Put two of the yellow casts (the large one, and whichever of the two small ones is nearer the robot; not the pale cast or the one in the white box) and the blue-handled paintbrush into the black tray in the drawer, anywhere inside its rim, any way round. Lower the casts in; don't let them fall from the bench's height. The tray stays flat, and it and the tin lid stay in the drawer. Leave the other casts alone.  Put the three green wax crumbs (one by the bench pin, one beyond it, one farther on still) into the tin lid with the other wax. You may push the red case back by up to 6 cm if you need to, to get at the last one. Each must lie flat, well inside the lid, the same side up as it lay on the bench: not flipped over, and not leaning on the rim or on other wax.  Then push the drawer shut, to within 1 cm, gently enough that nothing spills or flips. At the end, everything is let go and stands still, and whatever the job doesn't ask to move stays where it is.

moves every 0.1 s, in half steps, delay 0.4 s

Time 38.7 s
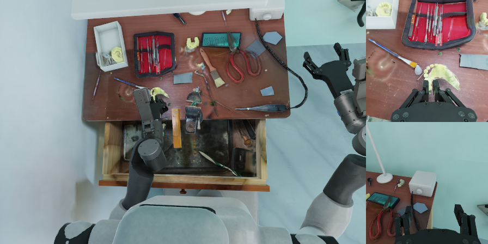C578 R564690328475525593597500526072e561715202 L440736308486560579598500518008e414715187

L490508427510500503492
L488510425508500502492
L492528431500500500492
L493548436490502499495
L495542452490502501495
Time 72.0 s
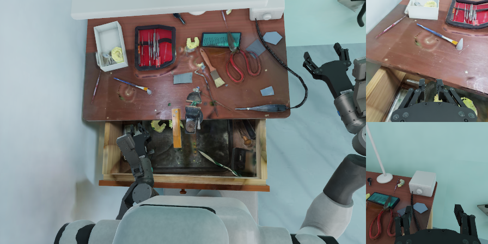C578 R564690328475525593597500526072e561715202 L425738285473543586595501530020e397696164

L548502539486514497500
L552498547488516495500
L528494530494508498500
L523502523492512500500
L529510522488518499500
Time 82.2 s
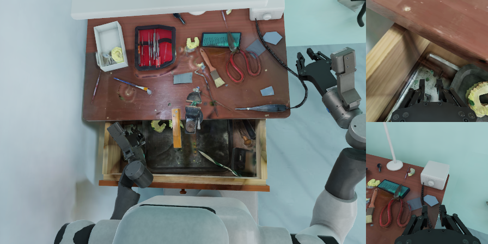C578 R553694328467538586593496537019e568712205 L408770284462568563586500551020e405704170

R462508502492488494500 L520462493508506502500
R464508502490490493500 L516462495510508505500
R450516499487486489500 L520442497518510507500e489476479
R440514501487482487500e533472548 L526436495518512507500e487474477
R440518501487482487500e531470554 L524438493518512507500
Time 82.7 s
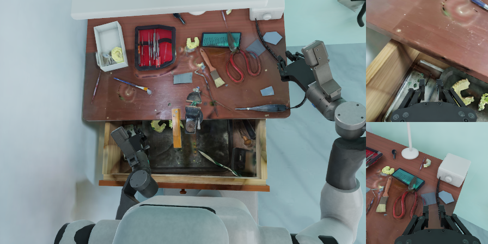C578 R541697328460548578587493549017e574709212 L414757283463560571589500546020e403700165

R440518503487482487500 L524434495520514507500
R442518501485482489500 L522440495518514507500
R444520501483484485500e574398568 L512468497508508504500
R440524501483482481500e550400581 L504492498
R450520501487484485500
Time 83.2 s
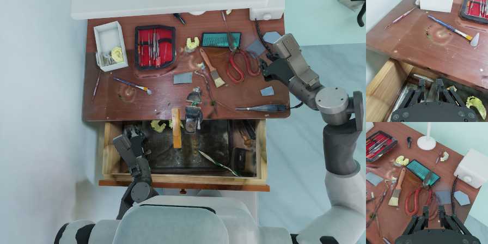C578 R527701328455560566579493561017e581702223 L419741283467545583593500537020e399695161

R450518503489484487500
R440520503485482487500
R444518503487482487500e486434573
R446516505491486487500
R438520501491486489500
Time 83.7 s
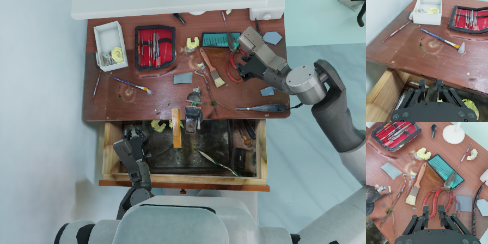C578 R511706328453573549568494573017e592683240 L421735282470539587595500532020e396692160

R430520498490484491500
R462512500494490496500
R462512500496494498500
R446518499496492498500e466482536
R428520492494488498500e458478542
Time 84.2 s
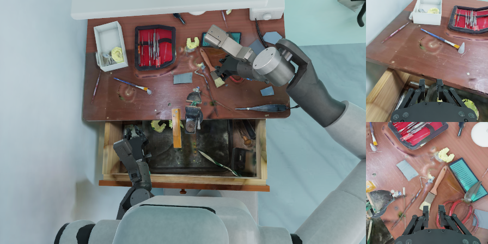C578 R493712327454583532554498584017e586670258 L421735282470539587595500532020e396692160

R462512500498494498500
R460512500
R444518497502498504500e471496520
R427522488500494506500e465492524
R464516498
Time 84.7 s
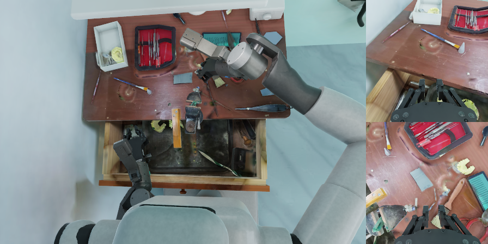C578 R481715326453584526548500588017e578667266 L421735282470539587595500532020e396692160

R460512496502496502500
R444516497504496504500
R431524488502496504500e461500520
R460518494e479486515
R462514498502496502500
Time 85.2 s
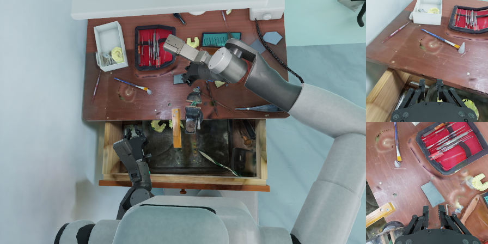C578 R469718325450583525546501589017e571667270 L421735282470539587595500532020e396692160

R446516499504496504500
R431522488502496506500
R460516494
R460516494502498502500
R444520497504496504500e457502510
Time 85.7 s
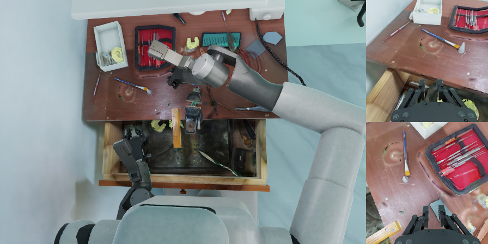C578 R453722324445580525542500591017e562667274 L421735282470539587595500532020e396692160

R429526486502494504500e447506511
R462516496
R460514498502498502500
R446524499502498504500
R436528491500496504500
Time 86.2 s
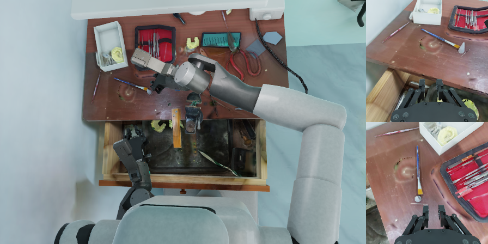C578 R440726322442577525540500592017e553670276 L421735282470539587595500532020e396692160

R462520496
R476522503500500502500
R476526507
R478528503
R482522505
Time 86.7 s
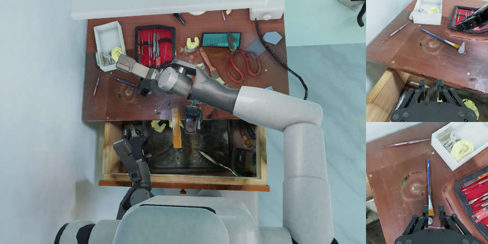C578 R427731321439575525537500593017e542672277 L421735282470539587595500532020e396692160

R486518505
R490516503
R490514501
R490514501
R490512501
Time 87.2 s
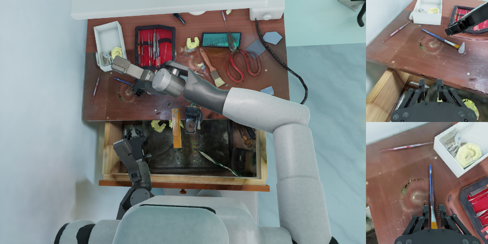C578 R422736322438574525538500593017e536674276 L421735282470539587595500532020e396692160

R492512502
R494508500
R498506500
hold
hold
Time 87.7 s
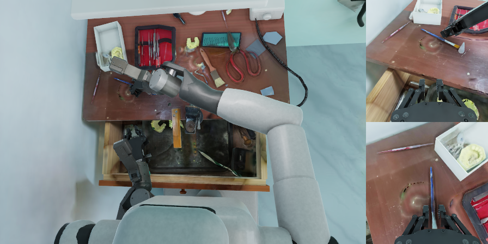C578 R419738323438575525538500593017e533674276 L421735282470539587595500532020e396692160

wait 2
R498506498
R496512500
R498510500
R500510500
R498512502
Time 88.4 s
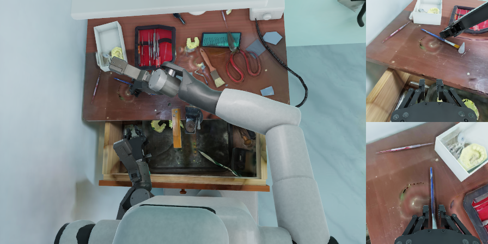C578 R418739323438575525538500593017e532674276 L421735282470539587595500532020e396692160

R498512500
R500510500
R500510500
R500512500
R500512500
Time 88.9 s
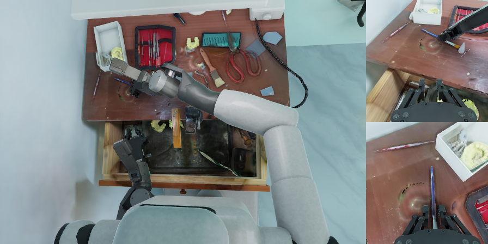C578 R418742323438575525538500593017e530675275 L421735282470539587595500532020e396692160

R502512500
R502514498
R500500500
R500500500500500500500
hold
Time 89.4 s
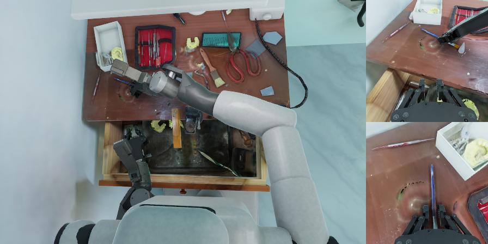C578 R417744323438574525538500593017e530676275 L421735282470539587595500532020e396692160

hold
hold
R502504500
R502504500500500500483
R502502500500500500483
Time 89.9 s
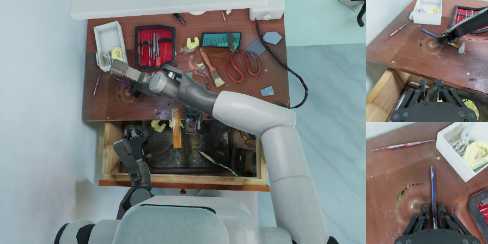C578 R417744324437574525537500593017e529676274 L421735282470539587595500532020e396692160

R500500500500500500493
R500500500500500500495
R500500500500500500495
R500500500500500500495
R500482502
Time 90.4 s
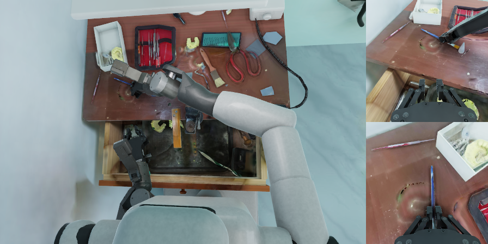C578 R417745324437574525537500593006e530676275 L421735282470539587595500532020e396692160

R498464502
R494450504
R492448504
R496468504
R496484502
R500496500
R498496500
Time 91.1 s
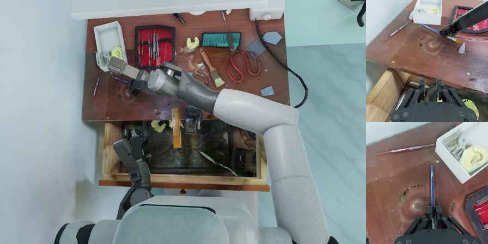C578 R417739324438574525537500593006e530674275 L421735282470539587595500532020e396692160

R498496500
R498496500
R498496500
hold
hold
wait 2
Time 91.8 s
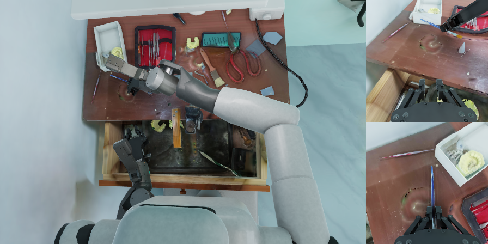C578 R417736324438574525537500593006e532673276 L421735282470539587595500532020e396692160

R521488487500498500495
R542476472500494500495
R552468467500492500495
R552466465500492500495
R552464465500492500495
R533478478
R533478478502496500495e542502492
R548472467500494500495e555500489
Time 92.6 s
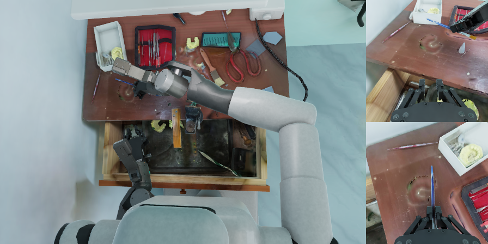C578 R425731318437574522534500594006e541672276 L421735282470539587595500532020e396692160

R554468463500492500495
R531480474
R533480476500494500495
R548474467500494500495
R556468465500494500495
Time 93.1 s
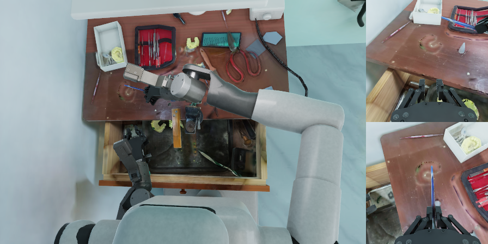C578 R437724311436574519529500596006e555670275 L421735282470539587595500532020e396692160

R531480476
R533486474500494500495
R548486461500490500495
R558486457500490500495
R536492472
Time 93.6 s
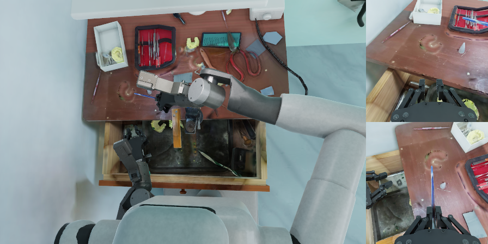C578 R447718304435574516524500597006e568667272 L421735282470539587595500532020e396692160

R534498470500494500495
R544502456500490500495
R555504449500490498495
R534502466500494500495
R532508466500492500495
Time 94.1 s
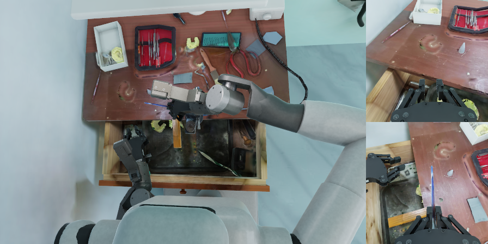C578 R458714294434574511517500599006e580663266 L421735282470539587595500532020e396692160

R543514454500490500495
R549518447500488500495
R532512464500492500495
R532512464498494498495
R543514454500490500495
